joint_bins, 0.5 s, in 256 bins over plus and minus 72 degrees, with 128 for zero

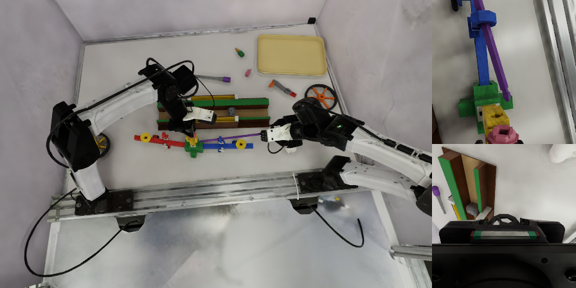R joints 41 51 30 -31 -9 -56, 172 -217 114, 35 51 -79, -90 -5 -43, 45. L joints -50 111 95 -73 25 52, 185 68 148, -30 -29 -91, -94 26 23, 22. Camera -145 5 885, 36 -2 -93, -9 -100 -2

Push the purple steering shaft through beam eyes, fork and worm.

128 128 128 128 128 128 2 129 126 126 128 128 129 48
